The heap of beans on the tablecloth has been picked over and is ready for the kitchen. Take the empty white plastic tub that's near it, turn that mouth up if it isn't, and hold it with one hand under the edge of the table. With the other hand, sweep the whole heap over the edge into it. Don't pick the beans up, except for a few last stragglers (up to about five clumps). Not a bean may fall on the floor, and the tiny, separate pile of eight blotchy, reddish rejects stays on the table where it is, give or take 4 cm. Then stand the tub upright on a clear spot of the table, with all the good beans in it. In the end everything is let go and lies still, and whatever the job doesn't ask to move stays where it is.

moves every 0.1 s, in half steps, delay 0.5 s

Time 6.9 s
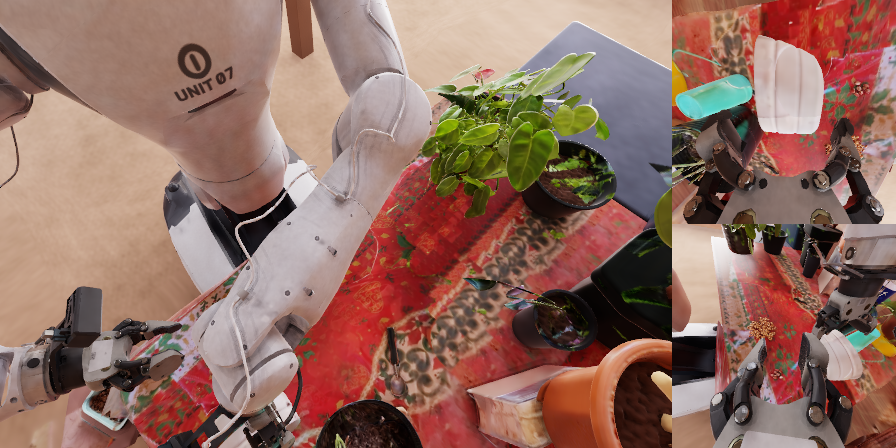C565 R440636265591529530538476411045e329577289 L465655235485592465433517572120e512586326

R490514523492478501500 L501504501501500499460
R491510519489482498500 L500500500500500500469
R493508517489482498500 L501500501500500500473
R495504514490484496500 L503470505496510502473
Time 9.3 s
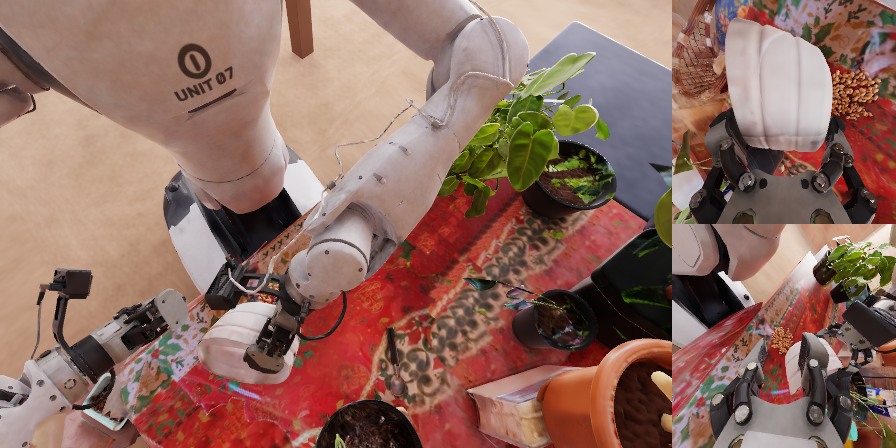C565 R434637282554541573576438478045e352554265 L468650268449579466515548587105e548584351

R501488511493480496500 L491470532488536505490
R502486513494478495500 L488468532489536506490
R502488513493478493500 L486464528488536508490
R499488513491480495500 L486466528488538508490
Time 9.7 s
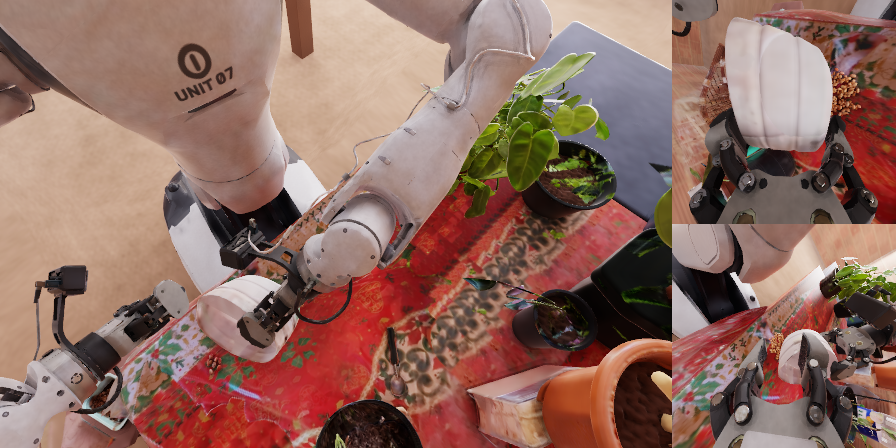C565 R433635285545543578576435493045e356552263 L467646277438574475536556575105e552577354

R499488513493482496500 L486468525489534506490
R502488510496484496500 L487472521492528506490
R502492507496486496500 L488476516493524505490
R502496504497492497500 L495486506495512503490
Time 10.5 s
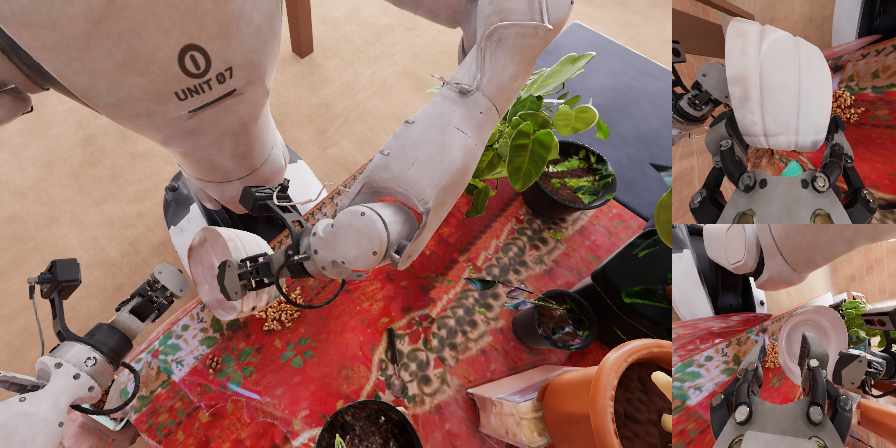C565 R433632289526549583570431519045e362547261 L461635290424565500559569541105e553569352

R500496506499494499500 L496488507496510502490
R500496506497494497500 L496488507496510502490
R502496504497494497500 L495490506497510503490
R501496501 L496494502499506501490
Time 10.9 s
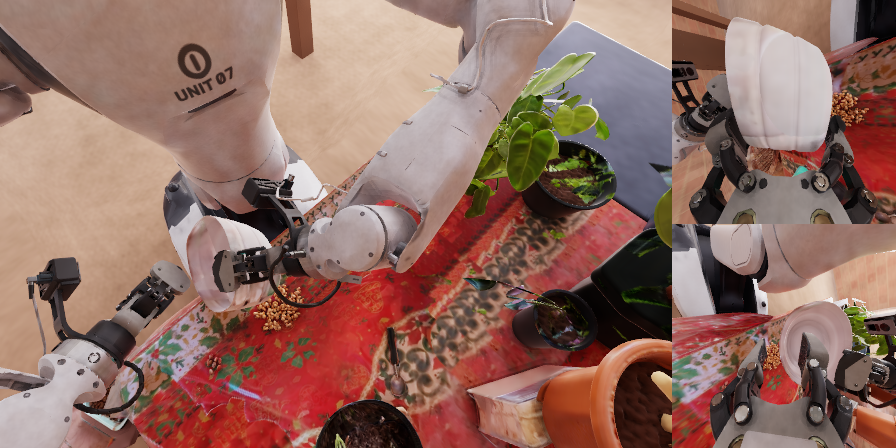C565 R433631290522550583568431523045e365545260 L460633292423563505561571534105e553567351

hold
Re507492501
Re508492499
hold
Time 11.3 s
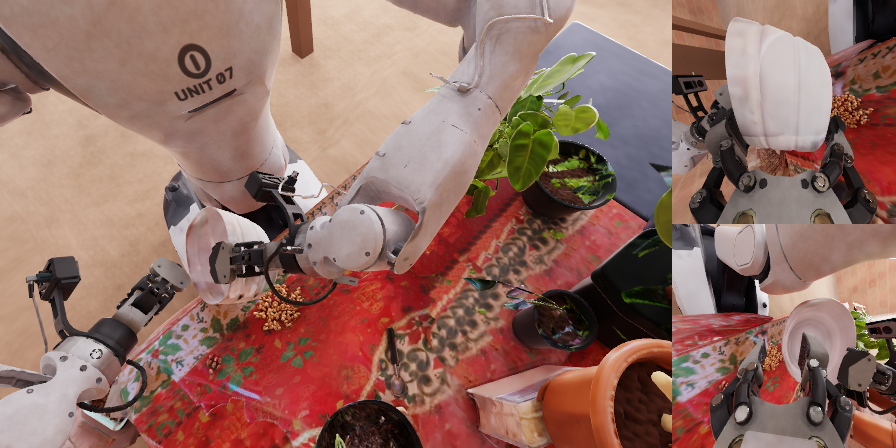C565 R433630290520551584567430527045e366544260 L459631294422562509562573528105e552567350

hold
hold
hold
R512512508503500500495
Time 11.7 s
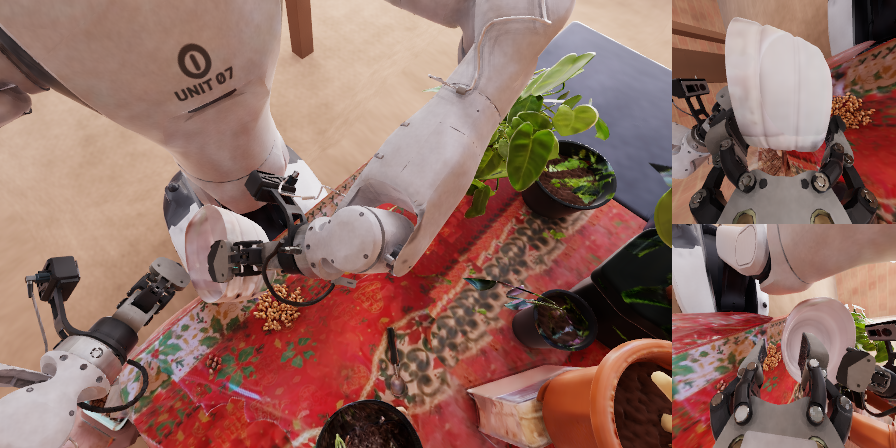C565 R433630290519552584566430528045e367544260 L459630294422562510562574527105e552566349

R518522513503500500495
R516526515
R510516509
R509512508500500500494
R510512506500500500494
R510512506
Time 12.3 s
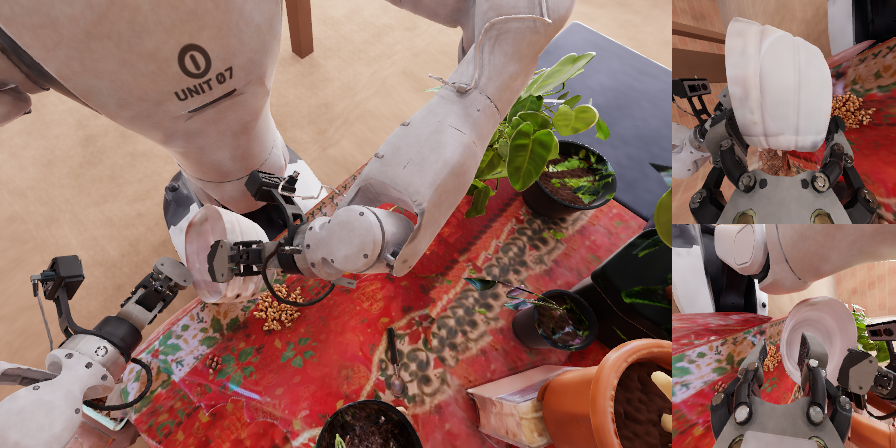C565 R434631291519551584566430528042e368544259 L459630294422562510562574527105e552566349

R509512505
R507510504
R507510504
R509510505
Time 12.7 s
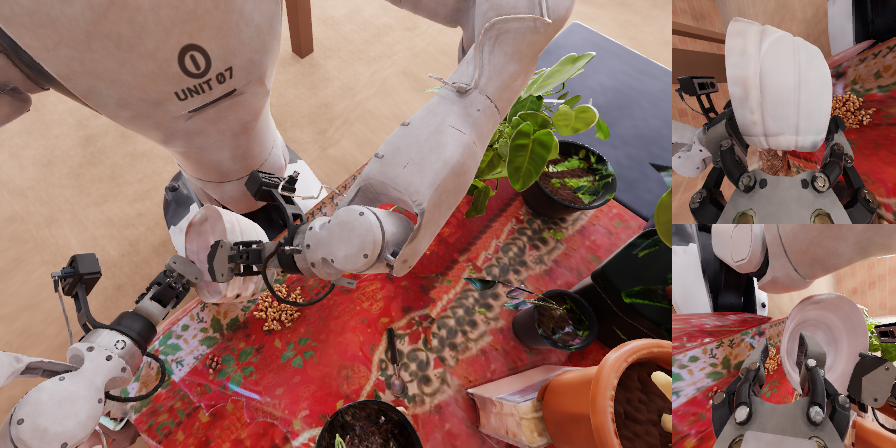C565 R437635293519551584566430527037e372546258 L459630294422562510562574527105e552566349

R506508502
R503504500501500499465
R501502499500502500465
R500500500500502500478
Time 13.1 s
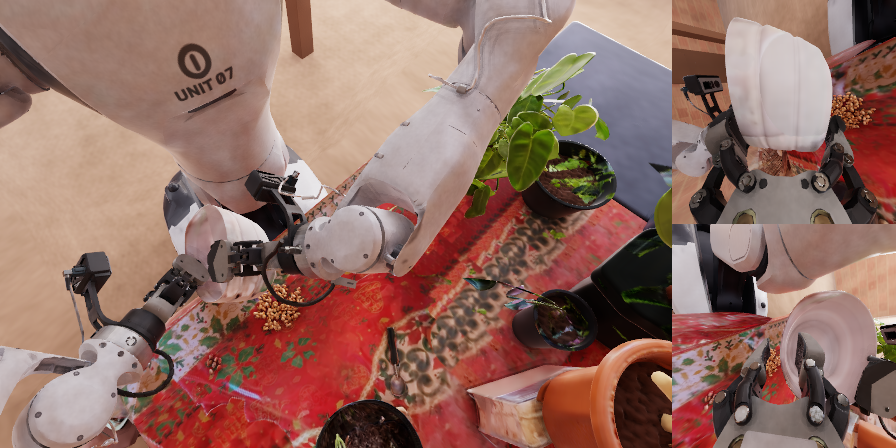C565 R438637295519551584566430527035e374547257 L459630294422562510562574527105e552566349

R501500499500500500495
R501500499500500500495e508494499
R501500499500500500495
hold
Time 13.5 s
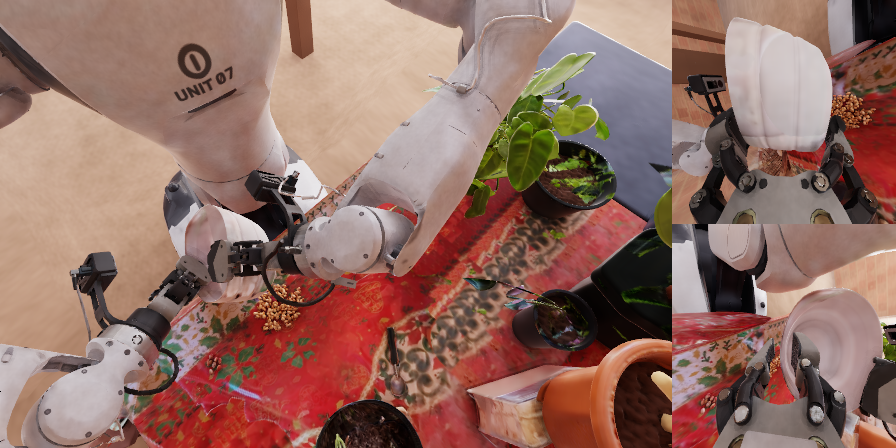C565 R439638295519550584566430527014e375547256 L459630294422562510562574527105e552566349

hold
hold
L500500500500500500515
L500500500500500500515
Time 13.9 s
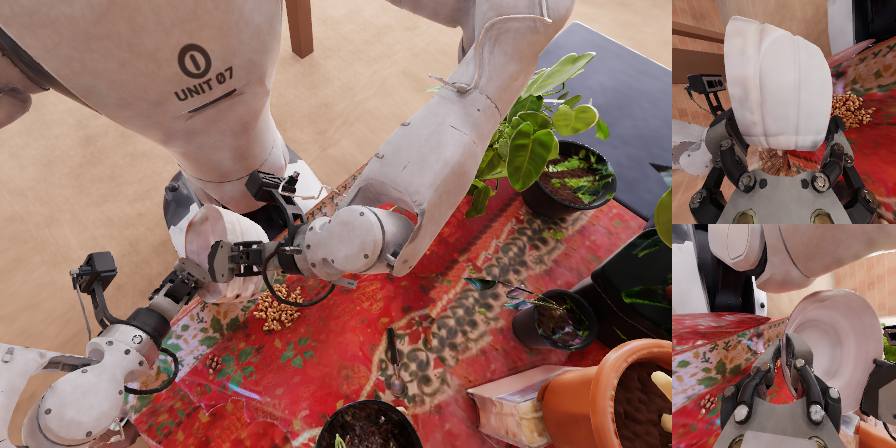C565 R439638295519550584566430527006e375547256 L459630294422562510562574527105e552566349

L500500500500500500512
hold
R482510508503510508495 L527482494503496500500
R468522515504520517495 L549466490506492500500
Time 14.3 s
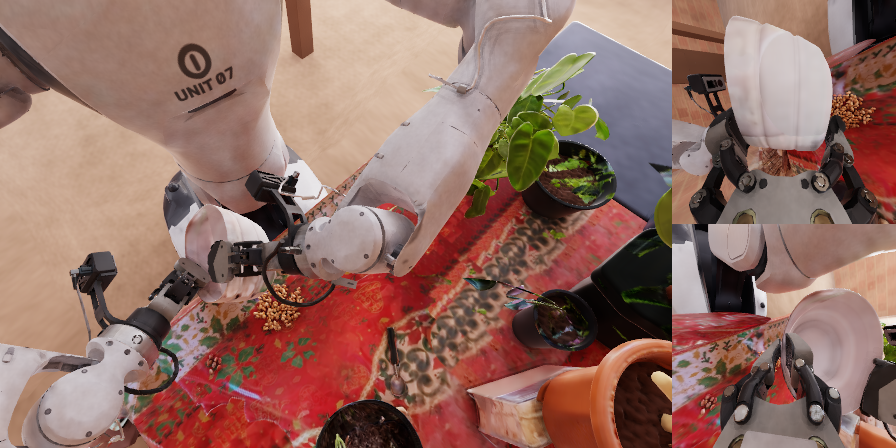C565 R439638295519550584566430527006e376547256 L459630294422562510562574527106e552566349

R468522517504520517495 L554466484504490498500
R466522520504524517495 L536486481511482496495
R459528522506530521495 L521504479521474494495
R451532526507532525495 L511514478525470496491
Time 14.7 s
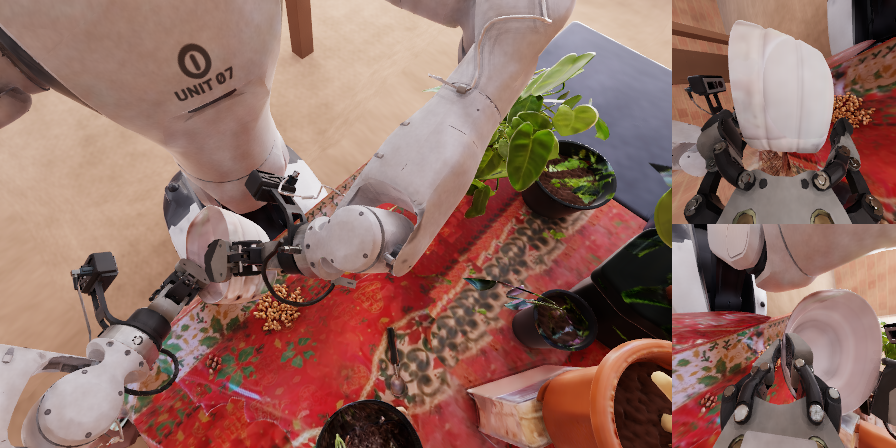C565 R439638295520550584566430527006e376547256 L459630294422562510562574527119e552566349

R453532525506532524495 L506518481525470496494
R456528528506532524495 L502524483525472496492
R458524529506532524495 L499524483525472496495
R461522529506532524495 L497524482525470496492
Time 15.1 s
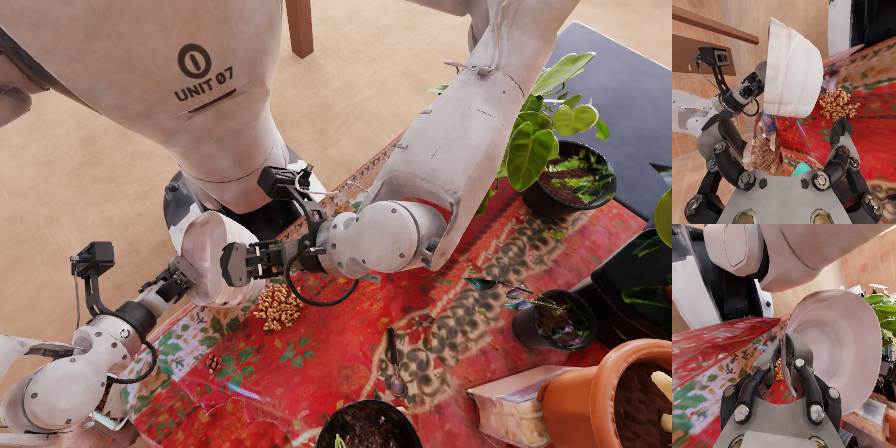C565 R432644298527552581578439513006e368547259 L467625292422562508560570539117e554563353

R462520531504532525495 L498524485525470496494
R464516532504532525495 L498526485527472497491
R465512533503532524495 L498526485527472497494e491498486
R465512533503530524495 L498528485527470494492e491488484
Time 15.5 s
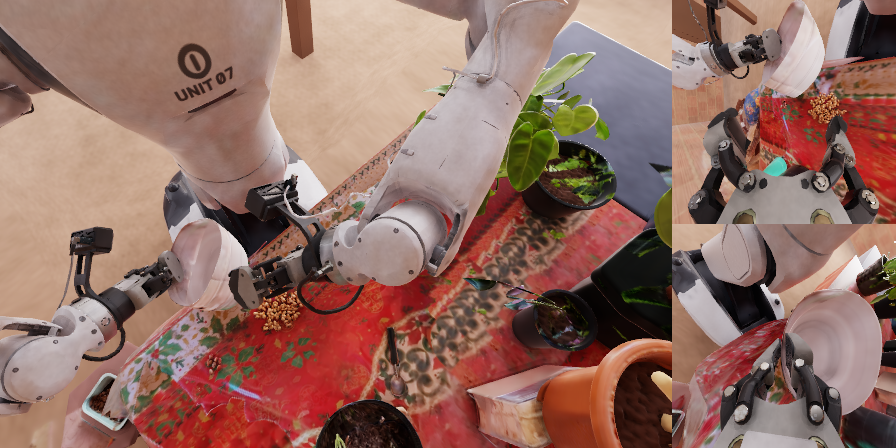C565 R423650302536555575589454492006e358548263 L468629288423563503551559563107e554565352

R465510536503530524495 L503530484526472491495
R467520535502530525495 L502530486525472493492
R467528537503532527495 L499532486525472493494
R472544534503526518495 L498534490527472494492e483478474
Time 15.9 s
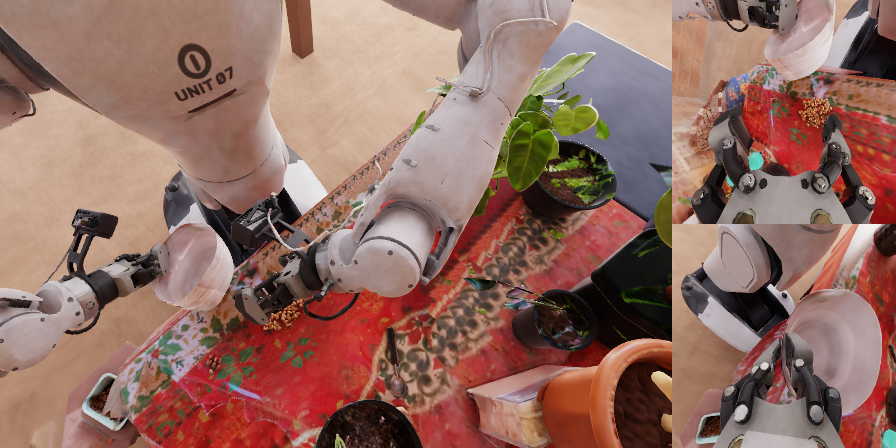C565 R415655308542561567591471470006e351547267 L467633284424565499537544582098e553569351

R478556531502520513495 L499534489527472494495e481470470
R486568519502512507495 L509536487525474490492
R495570512e441590536 L505536486526474491494
R500572506499502499496e434598554 L503536487526472491492
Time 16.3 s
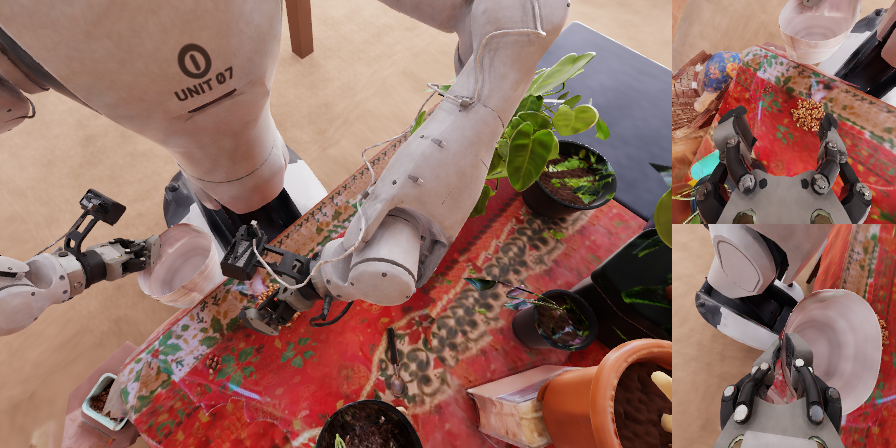C565 R408659313544569558585487449006e349544270 L466638281427568496519526595089e551568348

R504572501 L502536486526472491494
R504574501497504497496 L502536489526472491492
R506574500498504496496 L502538489526474491495
R507572501498504496496 L502538489526474491493
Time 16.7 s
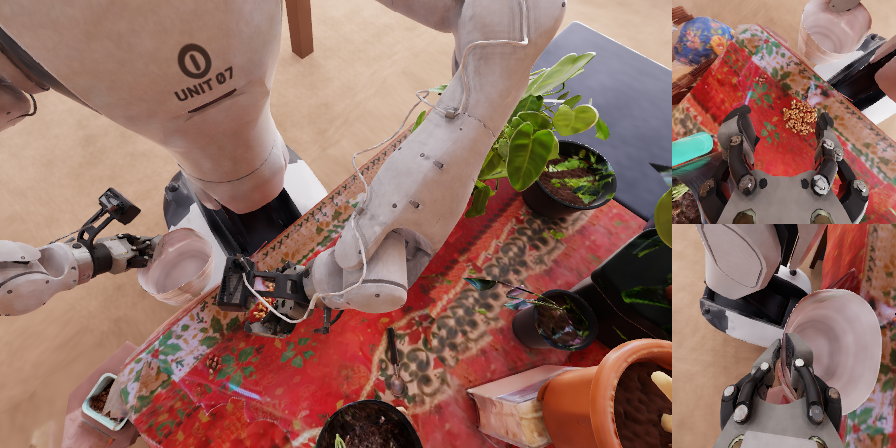C565 R404671318545572553580495440006e343554273 L465645279430571495500506600080e547565343

R510572495497504495496 L502540489525472493495
R516566500 L502542491526472491492
R524562503 L502544491526474491494
R551534505 L499546489526474491492
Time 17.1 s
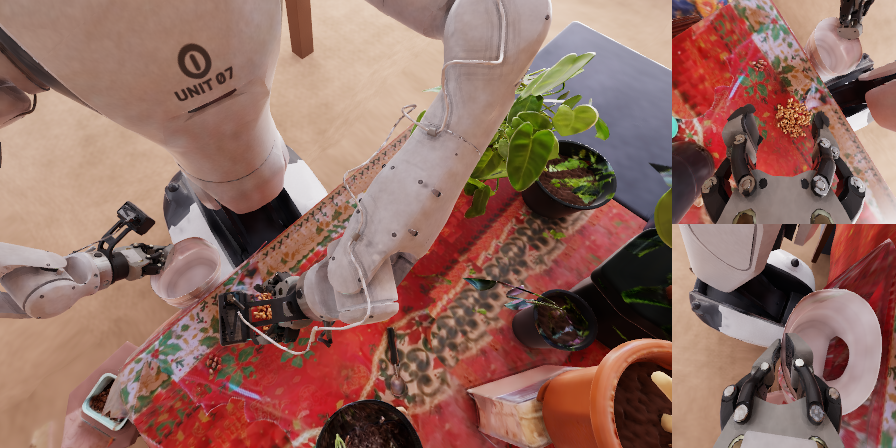C565 R403686319545573552580493440006e331574287 L465651277435576496479487597071e543566338

R570510509 L501550490528472493494
R574498510 L501554493524476494493
R566496510 L502552494517482496495
R553496507 L503546497512486495500
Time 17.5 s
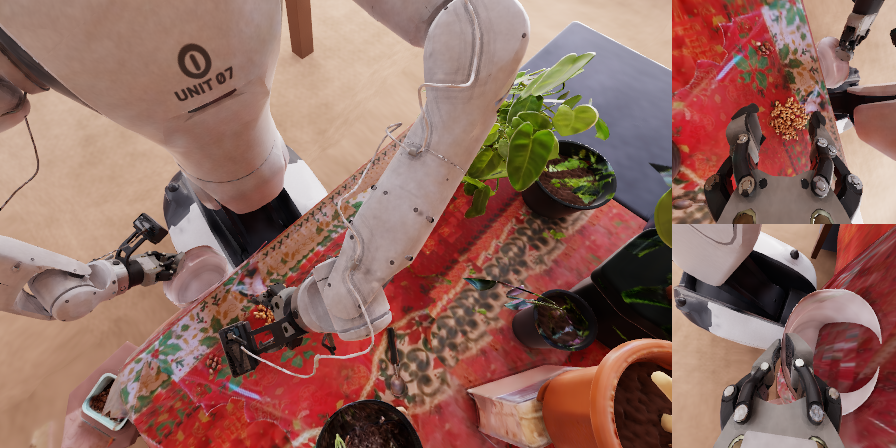C565 R404700319547572551579491440006e328591301 L465658274439579498460471587062e537568334

R531498504 L501528499508492497500
R526498504e509508490 L501524501
R524500506e509506487 L503526500
R524498506 L503526503
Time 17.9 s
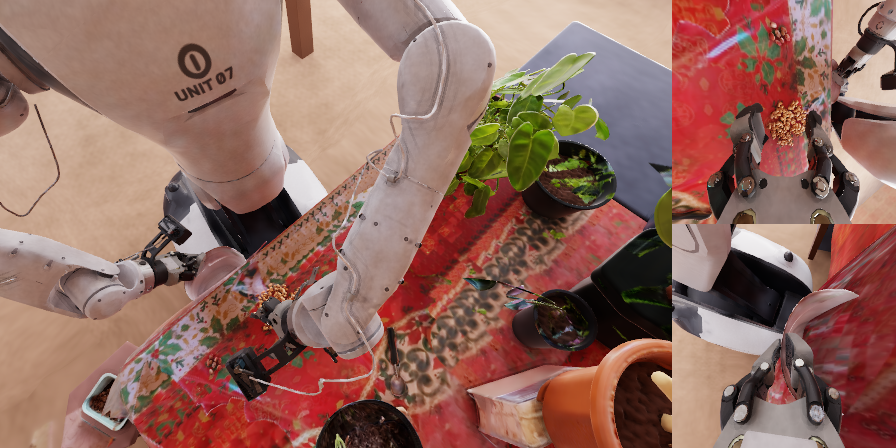C565 R416703320547572550579491439006e332602306 L464668272442582502444459572054e531573331

R521498503 L501522501
R519496506 L501518501
R517498505 L501516501e498520506
R519498506e506502487 L501516501e498518506
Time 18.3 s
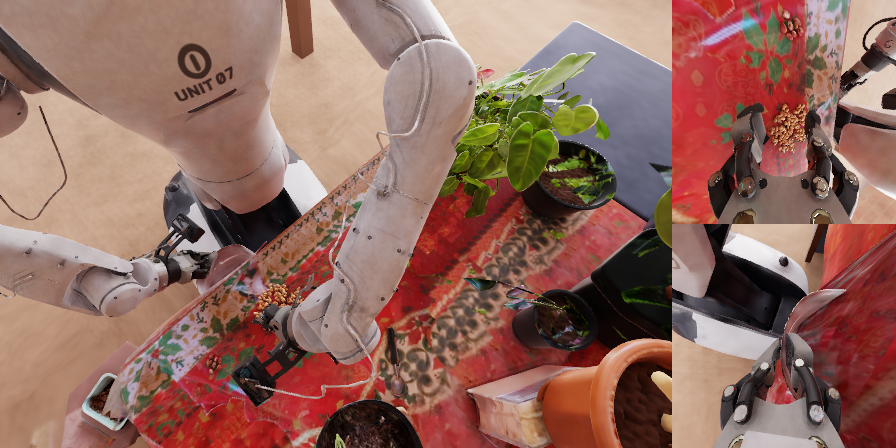C565 R422703321547572550579491439006e334606307 L464673272443582503440456567052e528577330

R519498506e506502484 L499514501
R511498502 L501512501
R506498500 L500508503
R504498501 L502508504
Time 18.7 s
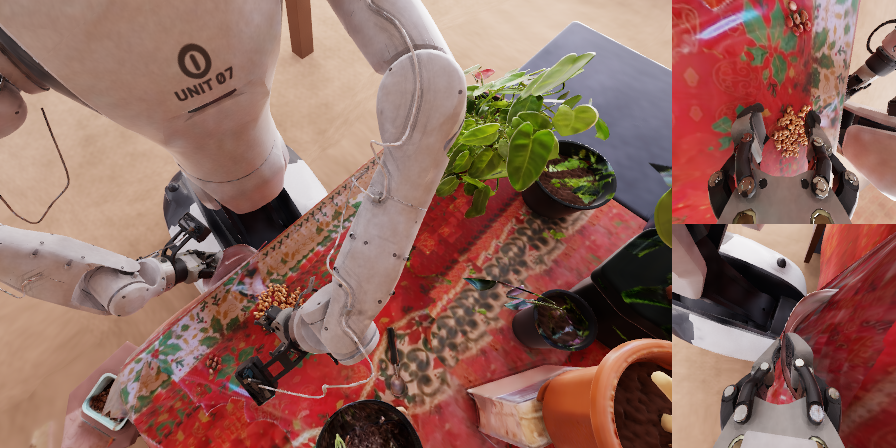C565 R426703322547572550579491439006e336607306 L464677272444583503440457567052e526580330

R503498503 L503508505
R502498504 L503508505
R502498504 L503508505
R503498503 L503508505
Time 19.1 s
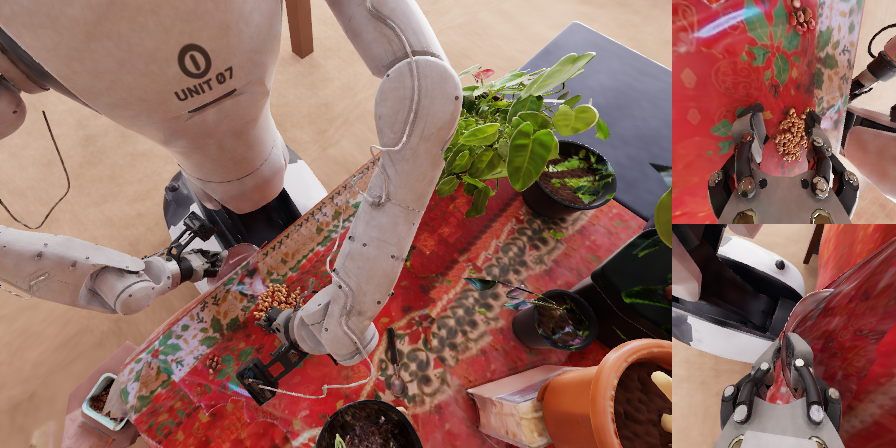C565 R428703322547572550579491439006e337608304 L464679272443582503440456567052e526582330

R503498503 L503508505
L503508505
L503508505
L503508505
L503508505
L503508505
L503508505
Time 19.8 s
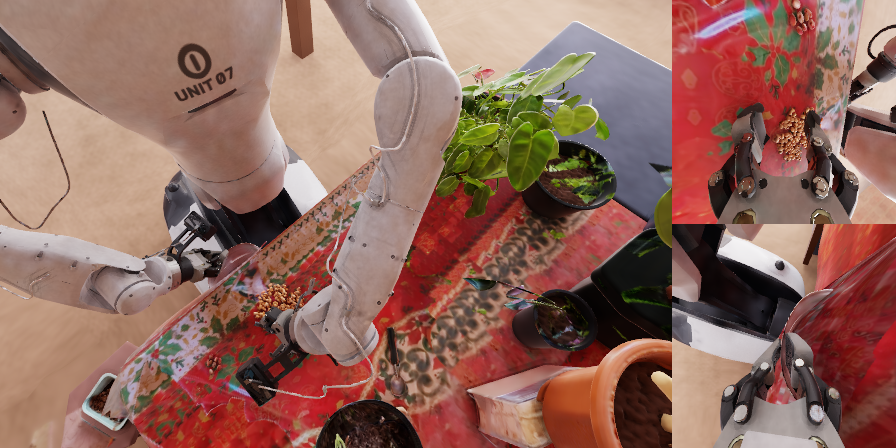C565 R428703322547572550579491439005e337608304 L464679271443582503440456567051e526582330

L503502505
L503498505
L483498522
L466500539
L454500552500506500500
L455500554500510500500
L456500552500512500500
L457502555500514500500e505512507
L460502558501512499500e506516508
L457500558501510501500
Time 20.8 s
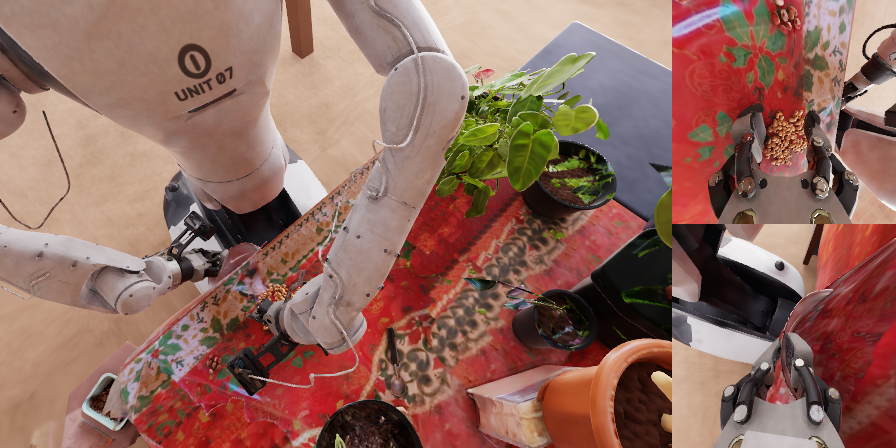C565 R428703322547572550579491439005e337608304 L459678277443582503440456567051e527581331

L459500555501508501500
L463500550500506500500
L469502547
L472502547501506501500
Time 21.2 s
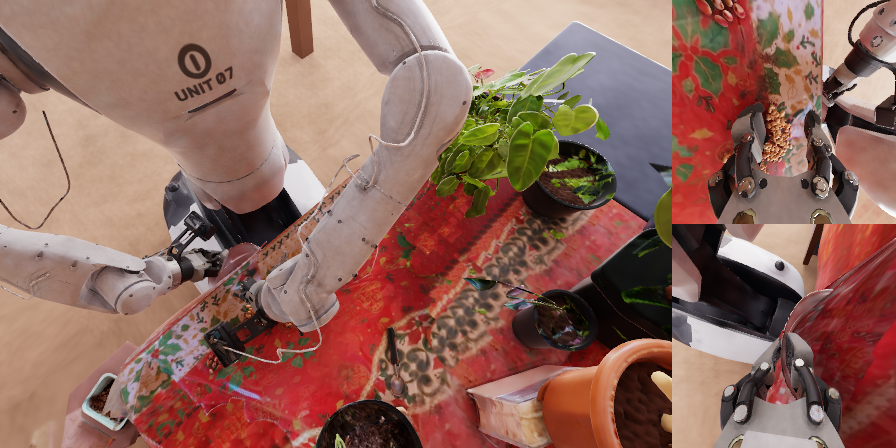C565 R428703322547572550579491439005e337608304 L450679287444583508446457573051e528581331

L474502544e503518508
L473502543e502520510
L470500543500502500500
L471500541
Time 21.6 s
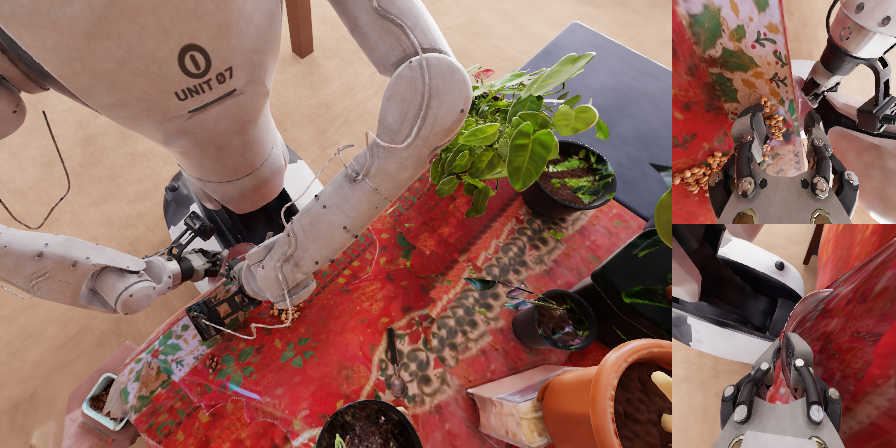C565 R428703322547572550579491439005e337608304 L441678297444583510450457575051e528583332

L482480529
L491460516
L529470488500490500500
L559490472500478500500e549500535
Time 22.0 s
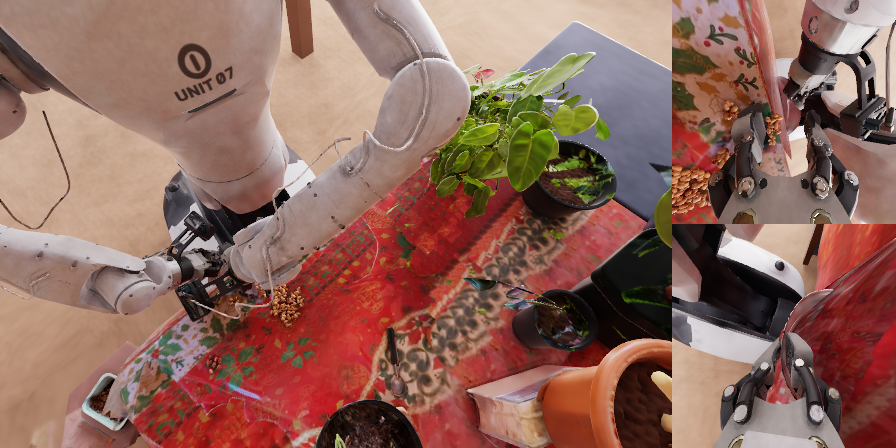C565 R428703322547572550579491439005e337608304 L436678305445582512452457576051e529584333

L575502467501472499500e555506546
L568500472500474500500
L569500473500474500500
L571502472500474500500
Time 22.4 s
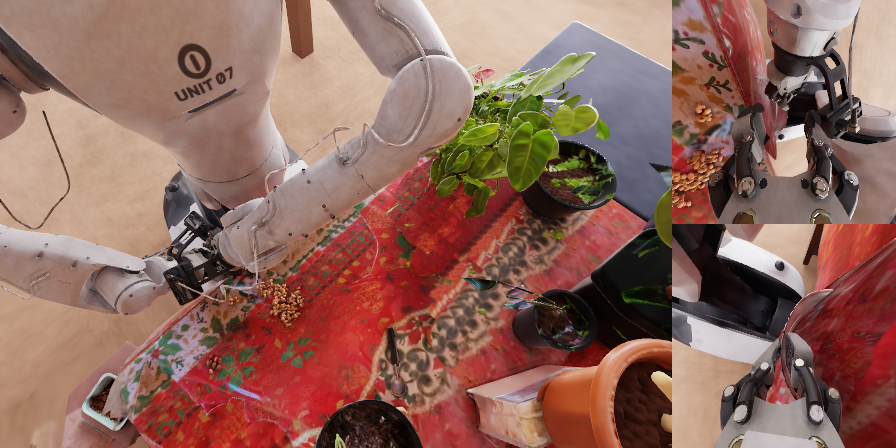C565 R428703322547572550579491439005e337608304 L433674310444582512452456576051e531584334

L572500470500474500500
L572500470500474500500
L573500469499474499500
L572500470500474497500e530506545
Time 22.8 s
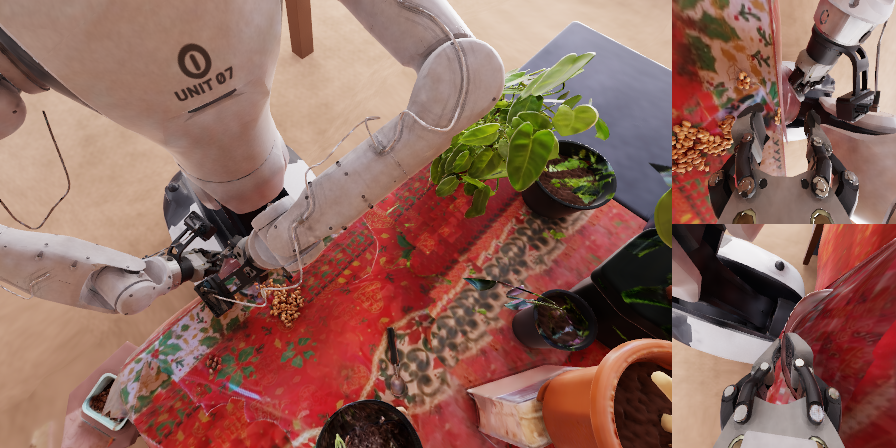C565 R428703322547572550579491439005e337608304 L446673305443582503440456567051e540583341

L572500470500474500500e527508545
L569504473501476501500
L569516473500484500500
L568524472500492500500
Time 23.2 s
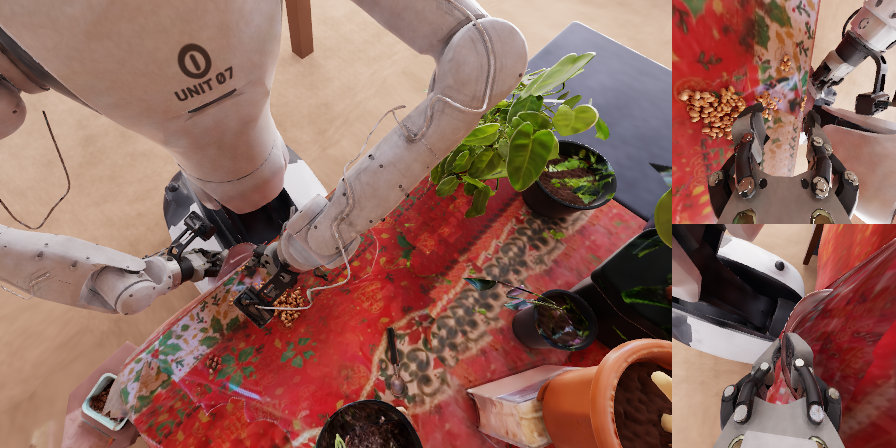C565 R428703322547572550579491439005e337608304 L459673299443582492429456555051e547582348

L543528485
L521528494
L475518510
L446508516e489526498
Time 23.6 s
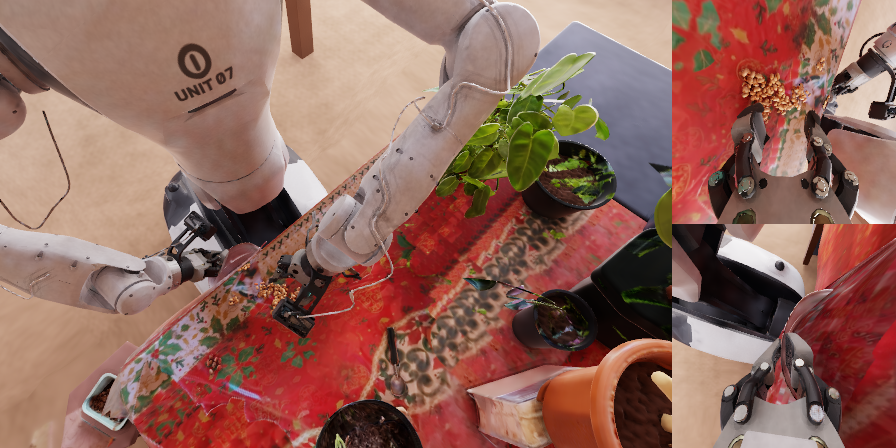C565 R428703322547572550579491439005e337608304 L473674293446582484421456543051e552582355

L429502523e486528495
L428500521
L431500524
L431500527500504500500
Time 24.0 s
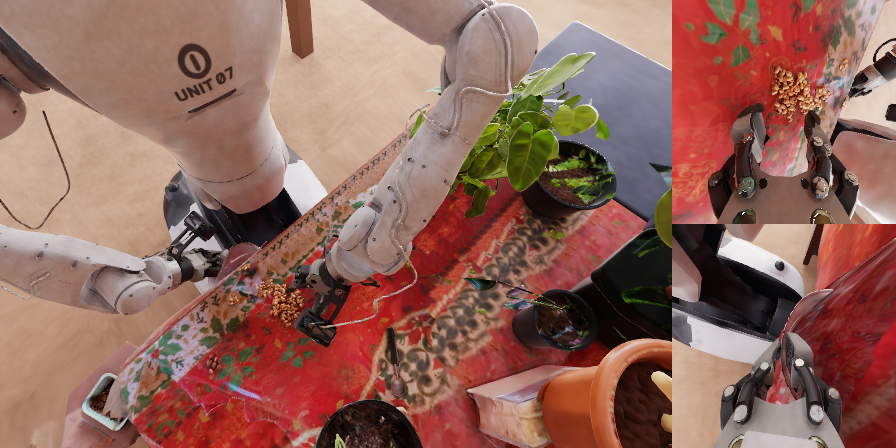C565 R428703322547572550579491439005e337608304 L479678290446582482420456540051e552584356

L432500531500510500500
L433500534500512500500
L440502532500510500500e478524491
L442502532501508501500e478526494
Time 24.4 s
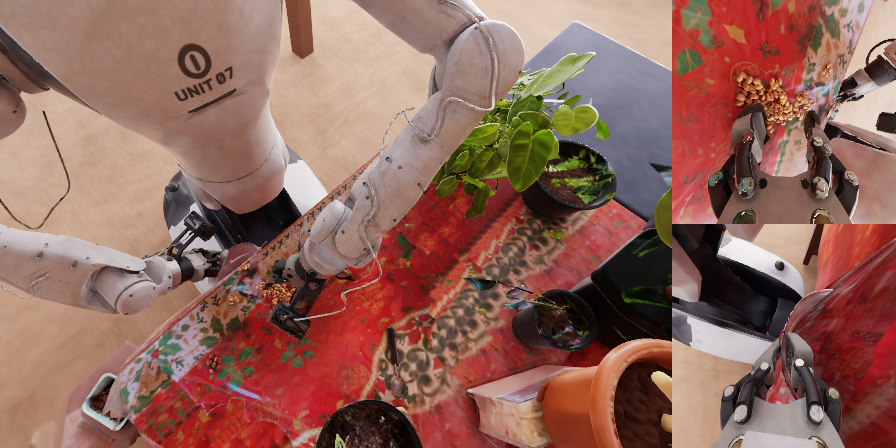C565 R428703322547572550579491439005e337608304 L467679293446583482419457540051e549588355

L448502529501506501500
L451500526
L455502527500504500500
L454502528501506501500
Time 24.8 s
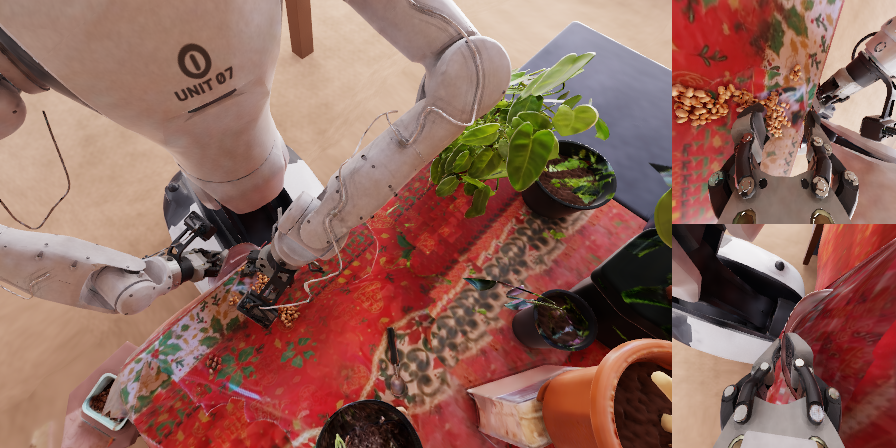C565 R428703322547572550579491439005e337608304 L454678299446583485422457545051e545591351

L455502527
L455502527
L473456519491502489500
L488410511480502480500
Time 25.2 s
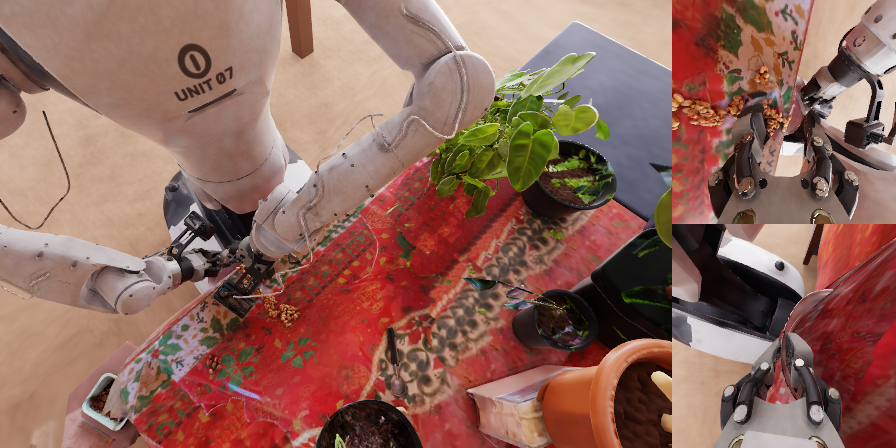C565 R428703322547572550579491439005e337608304 L444678304445583487423457548051e541595349

L493426502484504488500e505480488
L494472500494504498500e503502503
hold
hold
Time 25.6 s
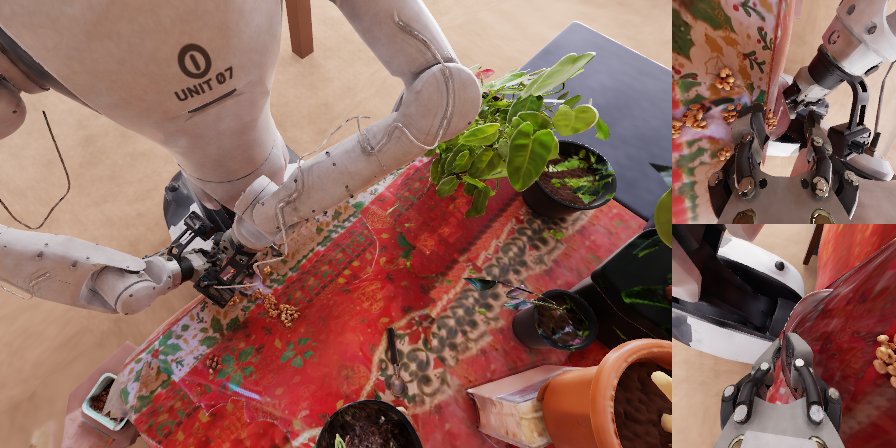C565 R428703322547572550579491439005e337608304 L436677308446583487424458549051e537597347

hold
hold
hold
hold
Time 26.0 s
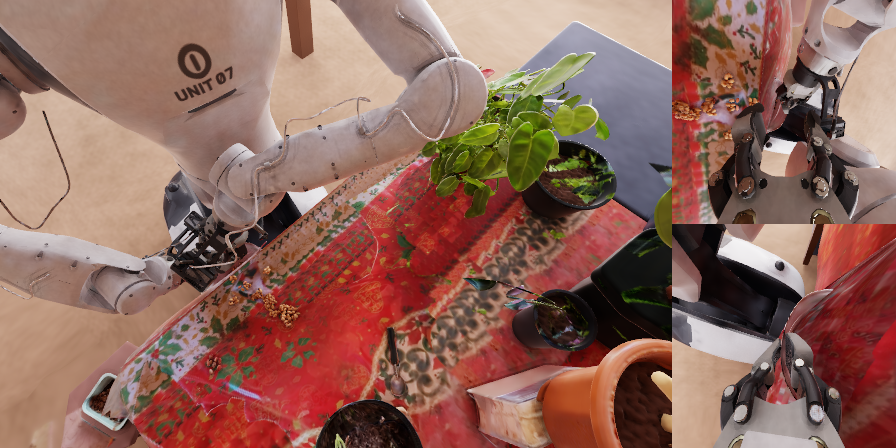C565 R428703322547572550579491439005e337608304 L434667309452586481422468553051e538593345

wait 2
L523504483501502501500
L545508468503502503500
L562510451503500503500
L559510451503502503500
L561510450503502503500
L561510450503504503500
L561510450503502503500
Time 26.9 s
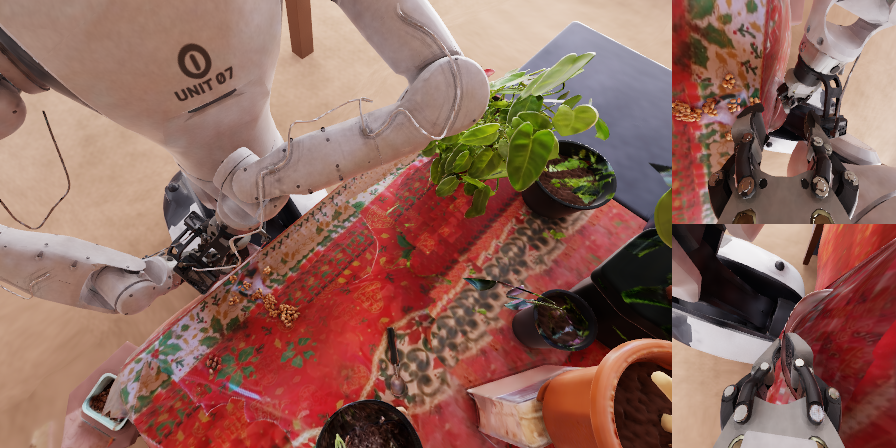C565 R428703322547572550579491439005e337608304 L436667308450585483423466554051e539593346

L561510450504502501500e506502508
L561510452504502501500e500506506
L557510451503502503500
L557512454503502503500
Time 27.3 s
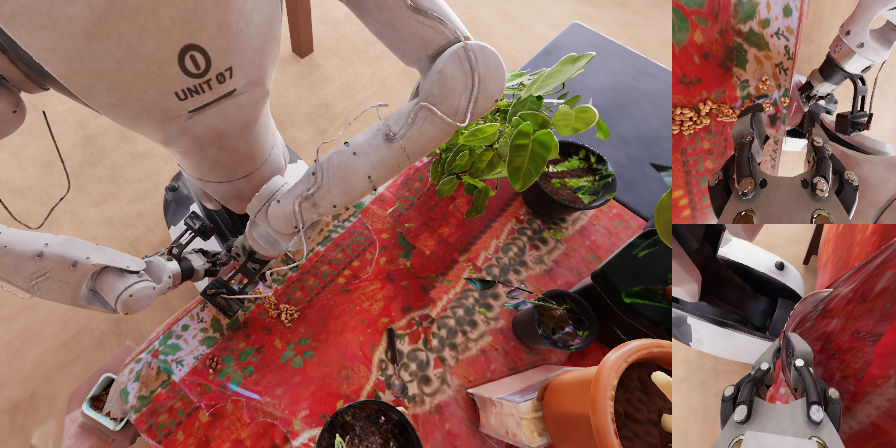C565 R428703322547572550579491439005e337608304 L447670299447584487426462555051e543590348

L557512451503502503500
L554518451
L552524453
L532524473
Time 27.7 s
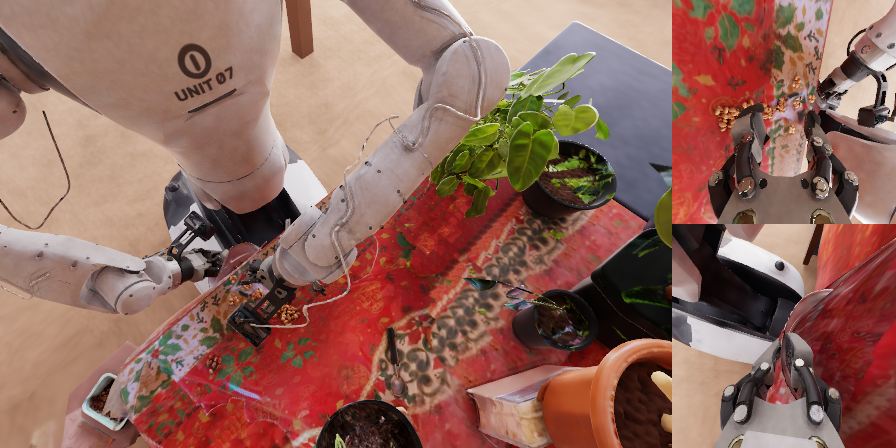C565 R428703322547572550579491439005e337608304 L459672290446583491428459557051e544590349

L509524490e487520499
L471514514e492522506
L445504532
L433498542500504503500
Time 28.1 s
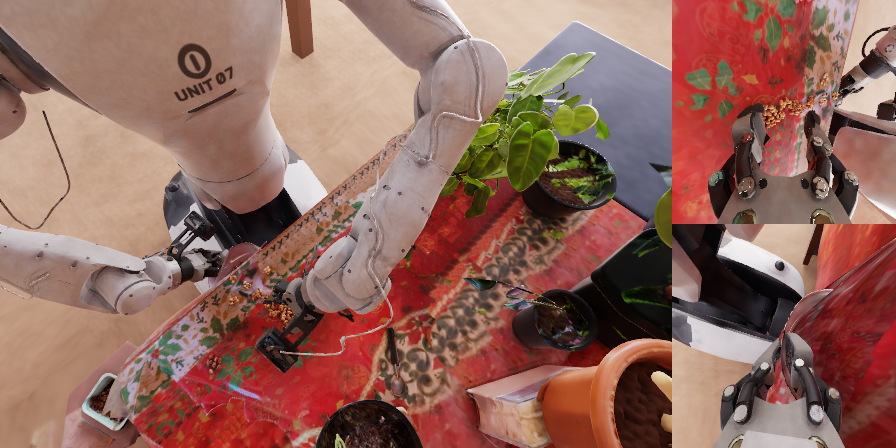C565 R428703322547572550579491439005e337608304 L469674282444582494430457557051e543589347

L439500545501506501500
L440500546501508501500
L438500546501510501500
L435500546500510500500
